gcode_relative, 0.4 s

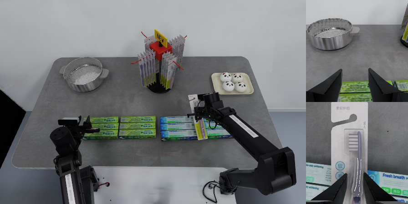R 327 -204 113, 54 15 -83, 18 -98 -6, 20. L 236 329 208, 94 0 -35, 1 -100 0, 34. Camera -153 3 918, 56 3 -83, 2 -100 -2

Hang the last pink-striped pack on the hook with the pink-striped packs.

T1 G91 G1 X20.3 Y8.6 Z25.9 A4.4 B-14.3 C5.9 S0.0
T2 G91 G1 X0.0 Y0.0 Z0.0 A0.0 B0.0 C0.0 S33.9
